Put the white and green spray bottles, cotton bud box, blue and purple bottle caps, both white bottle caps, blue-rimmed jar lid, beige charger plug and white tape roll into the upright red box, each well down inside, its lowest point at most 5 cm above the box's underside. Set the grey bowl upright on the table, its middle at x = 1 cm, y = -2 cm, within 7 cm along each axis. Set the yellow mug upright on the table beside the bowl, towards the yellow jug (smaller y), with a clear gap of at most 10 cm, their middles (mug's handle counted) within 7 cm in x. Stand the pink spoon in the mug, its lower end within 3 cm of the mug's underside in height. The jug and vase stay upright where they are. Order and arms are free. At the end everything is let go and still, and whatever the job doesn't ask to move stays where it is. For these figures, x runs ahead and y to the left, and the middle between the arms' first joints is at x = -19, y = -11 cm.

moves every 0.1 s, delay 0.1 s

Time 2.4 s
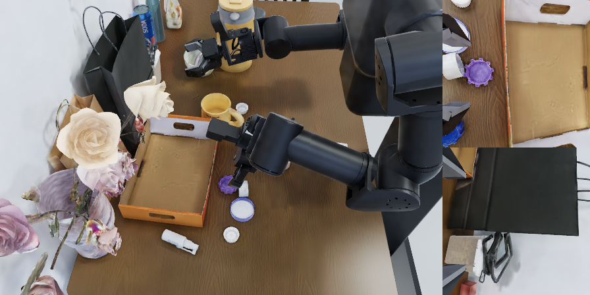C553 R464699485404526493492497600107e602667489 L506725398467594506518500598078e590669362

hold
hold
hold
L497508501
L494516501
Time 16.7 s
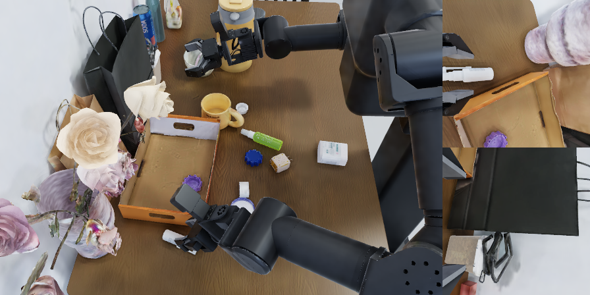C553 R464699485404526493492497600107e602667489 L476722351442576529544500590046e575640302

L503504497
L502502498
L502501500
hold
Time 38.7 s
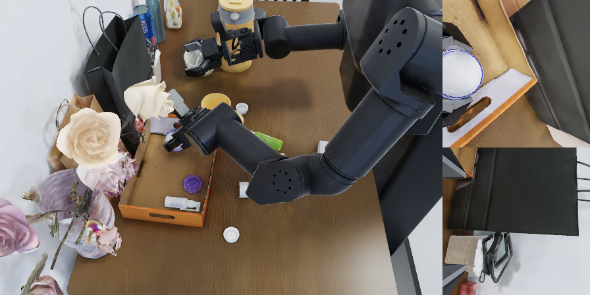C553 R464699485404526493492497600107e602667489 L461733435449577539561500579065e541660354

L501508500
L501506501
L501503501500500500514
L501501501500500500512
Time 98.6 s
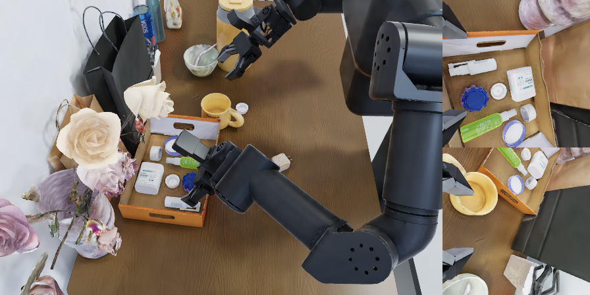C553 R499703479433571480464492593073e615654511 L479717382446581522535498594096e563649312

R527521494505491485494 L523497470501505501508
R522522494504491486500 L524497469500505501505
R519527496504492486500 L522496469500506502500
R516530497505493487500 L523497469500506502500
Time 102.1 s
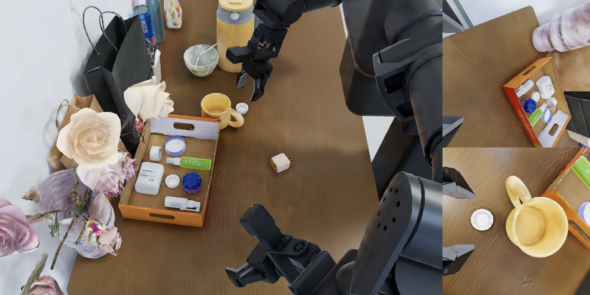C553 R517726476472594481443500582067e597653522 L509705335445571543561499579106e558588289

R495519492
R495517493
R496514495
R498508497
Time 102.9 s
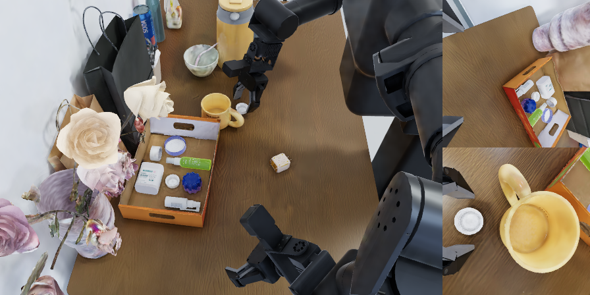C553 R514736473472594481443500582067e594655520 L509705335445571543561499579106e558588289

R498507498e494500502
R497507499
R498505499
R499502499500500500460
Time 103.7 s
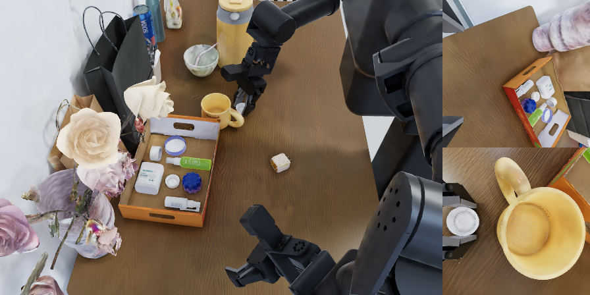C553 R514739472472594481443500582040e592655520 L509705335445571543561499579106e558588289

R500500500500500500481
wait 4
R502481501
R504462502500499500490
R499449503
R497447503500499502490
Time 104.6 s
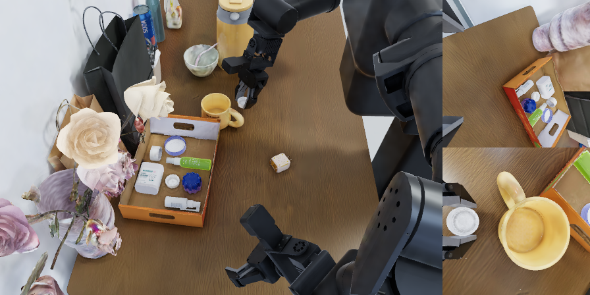C553 R515727473473594481443501582040e592654521 L509705335445571543561499579106e558588289

R484460499499498503490
R475475496498498504490
R468487492499498503490
R468495488499498502490e465501501
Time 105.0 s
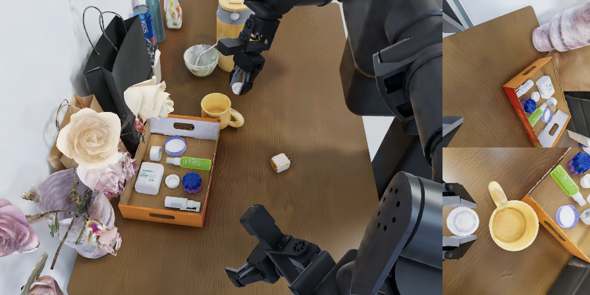C553 R507715472471593479441500580040e586654522 L509705335445571543561499579106e558588289

R467497484499497502490e463499500
R466498487500497502490
R468498483500496501490
R469498481500496500490
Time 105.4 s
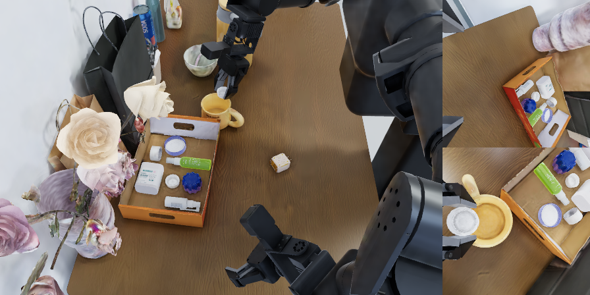C553 R496715465471593476437500578040e573655519 L509705335445571543561499579106e558588289

R469497480500497500490
R470497479500497501490
R471498478500496501490e464492492
R472498478500495500490e462489492
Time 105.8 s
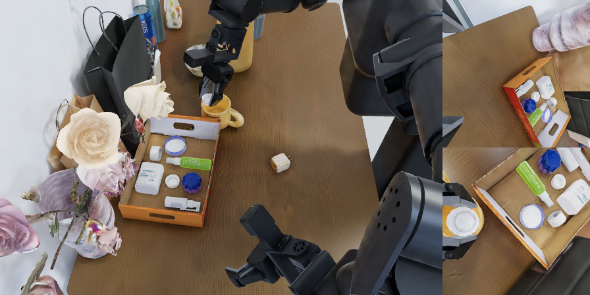C553 R485715455472593474433500574040e559655514 L509705335445571543561499579106e558588289

R471497480501496500490
R472497476501496500490
R475498474501495500490
R475498475501495500490
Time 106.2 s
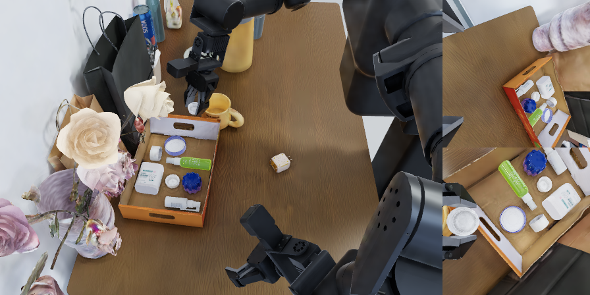C553 R475715446474593474429500570040e546651508 L509705335445571543561499579106e558588289

R475501475501495499490e467484484
R475503475501495499490e467482482
R476510480502495500490
R479516481501495500490
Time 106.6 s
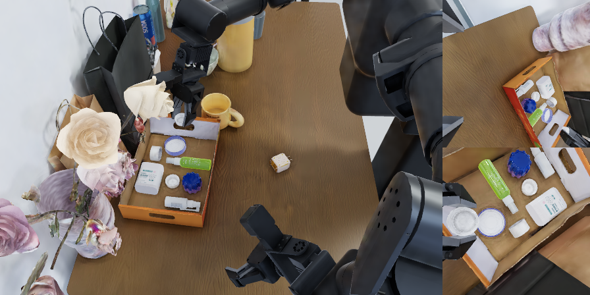C553 R465717436477594473424500565040e535646500 L509705335445571543561499579106e558588289

R487522487501497500490
R492522493501498500490
R497520496
R498511498
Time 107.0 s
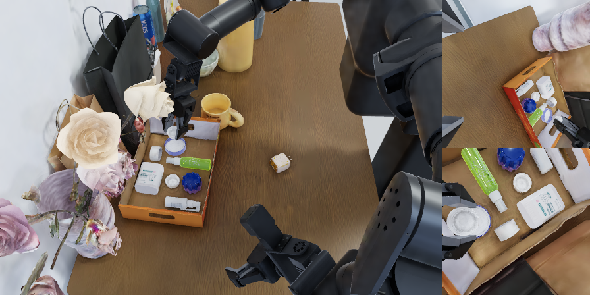C553 R462726432479594473421500562040e531645494 L509705335445571543561499579106e558588289

R499509499500499500490
R499510499
R500511501
R500509500
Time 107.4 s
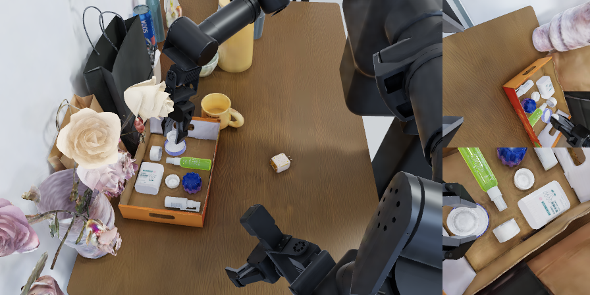C553 R461729432479594473421500561040e531645492 L509705335445571543561499579106e558588289

R501508500500499500490
R502509499e497498499
R502509499
R499507502
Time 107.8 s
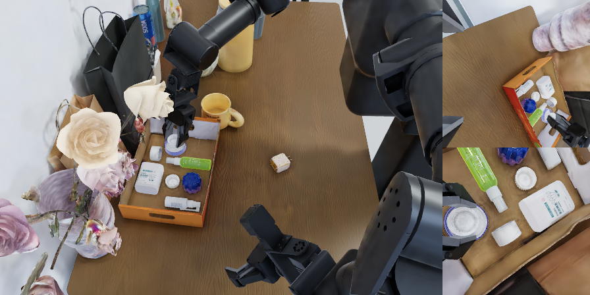C553 R462732431479594473420500560040e530645492 L509705335445571543561499579106e558588289

R499503501500500500514
R500501500500500500512
R499500500500500500510
hold
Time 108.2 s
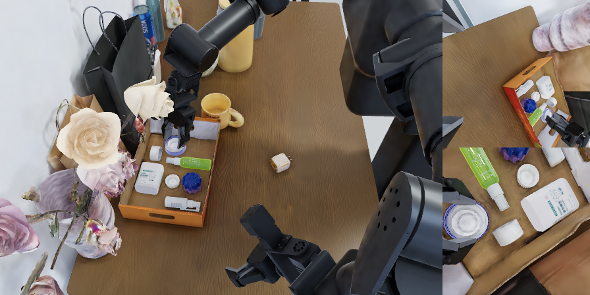C553 R462734432479594473420500560050e530645492 L509705335445571543561499579106e558588289

hold
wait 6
R502481500
R503462499500501500500
R507457497500503501500
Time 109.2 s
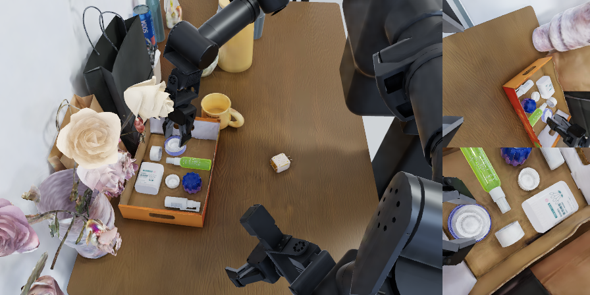C553 R463729432480594474420500561050e530645493 L509705335445571543561499579106e558588289

R514464495499503501500
R525477493499503500500
R530485494499503500500
R534493491499503499500
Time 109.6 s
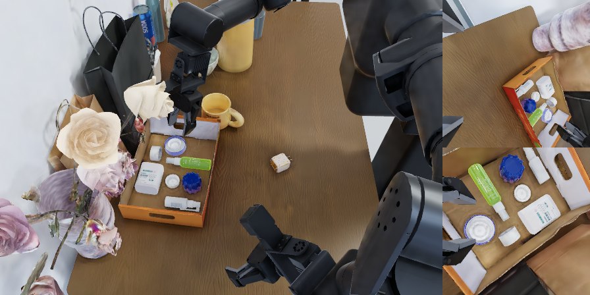C553 R469716431477594475423498564050e533646497 L509705335445571543561499579106e558588289

R535498492499503499500e521517502
R537500489498503499505e522516502
R534501495500503500505
R535502494499503499505
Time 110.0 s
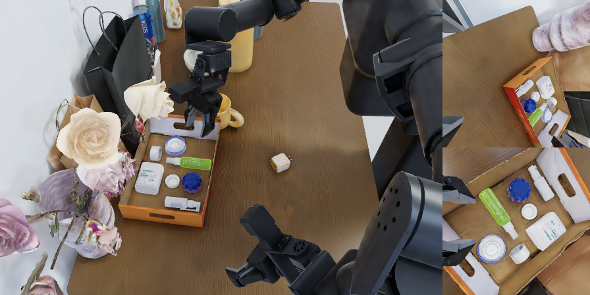C553 R483714428475594477427498568054e543654497 L509705335445571543561499579106e558588289

R537502490498503499500
R537502491499503499500
R536502492500503499500e522511500
R535501493500503499500
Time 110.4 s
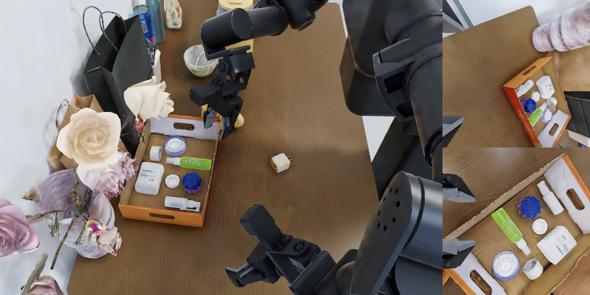C553 R497714425475594477430499571056e554661495 L509705335445571543561499579106e558588289

R536502493499503499500
R537502491499503499505
R537502492499503499505e523506505
R537502492499503499505e519503510
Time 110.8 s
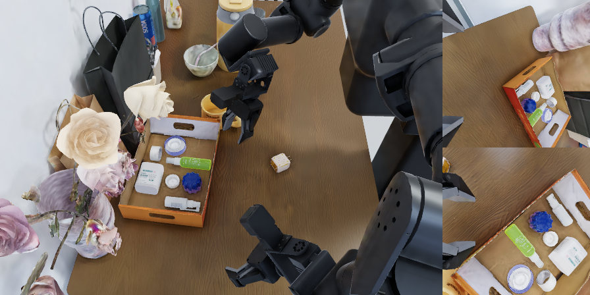C553 R509714422474594478433499574059e563664494 L509705335445571543561499579106e558588289

R536503495501502499500
R537504492500502499500
R537505491499503499500e519501510
R538508493500503499500e517498514
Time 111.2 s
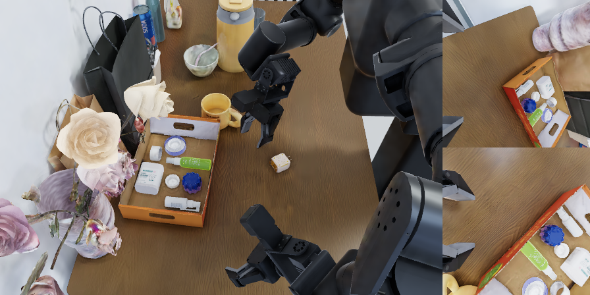C553 R523715419472594479438500578062e572666497 L509705335445571543561499579106e558588289

R536511495501502499500
R523507496
R520507496499501499500
R519509497
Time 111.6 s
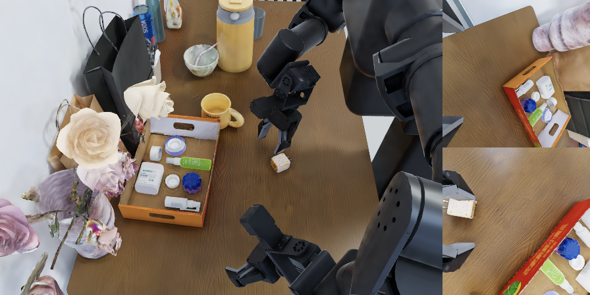C553 R532718418472594480439499580062e577666499 L509705335445571543561499579106e558588289

R524510496500501499500
R514506498
R511506499
R509506499500501500500
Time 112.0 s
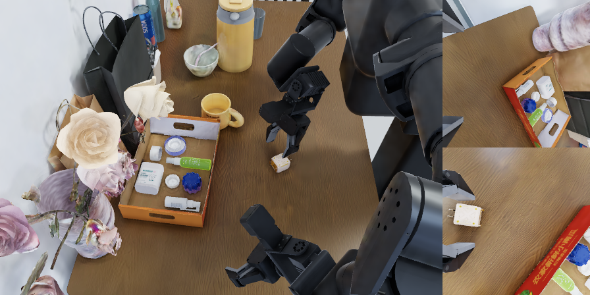C553 R538721416472594480441499581062e582666500 L509705335445571543561499579106e558588289

R512507499
R510506498
R509505499500501499500
R508505500
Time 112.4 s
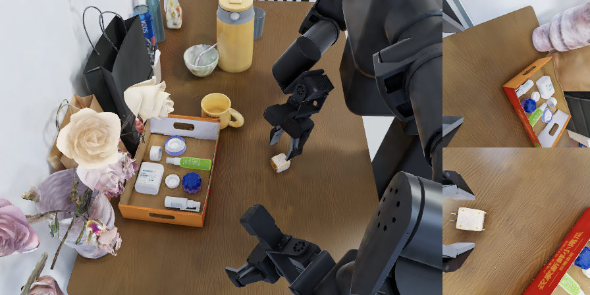C553 R541724416472594480442500581062e584666501 L509705335445571543561499579106e558588289

R508506500
R507505500
R506503500
R504502501
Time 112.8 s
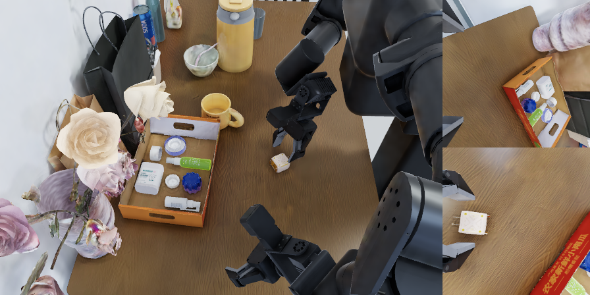C553 R543725415472594480442500582062e585666501 L509705335445571543561499579106e558588289

R502501501
R502501501
R502501501
R502501501
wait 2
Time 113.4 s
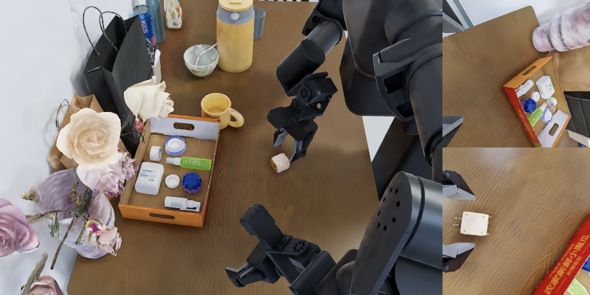C553 R544726416472594481442500582062e585666501 L509705335445571543561499579106e558588289

hold
R497510500
R494517499500498500500
R494516500501497500500
R493513499
R494511498
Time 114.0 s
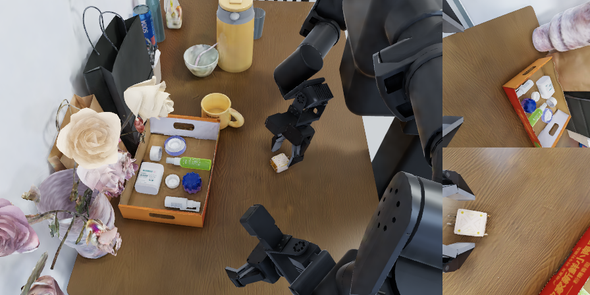C553 R542731415473594480440500580062e583666501 L509705335445571543561499579106e558588289

R495509498
R496507498
R496506497
R496506497
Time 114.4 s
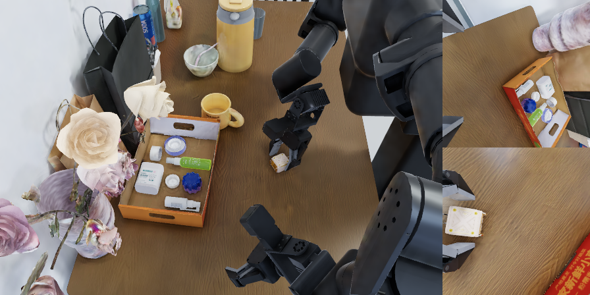C553 R541735415473594480440500580062e582666500 L509705335445571543561499579106e558588289

R496506498
R497505498
R497502498500500501460
R498500499500499501460
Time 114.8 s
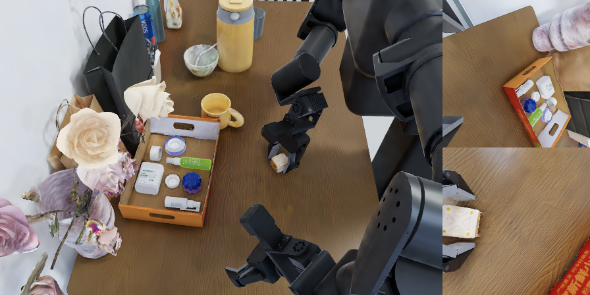C553 R540738414473594481440499580051e581666499 L509705335445571543561499579106e558588289

R498499499499499500467
R499499500500500500481
R499499500500500500481
R499499499500500500481
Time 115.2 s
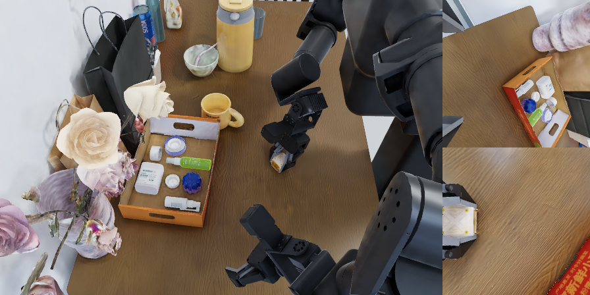C553 R540738414473594480440499580039e581666499 L509705335445571543561499579106e558588289

hold
hold
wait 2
R499480500
R499460501500502499490
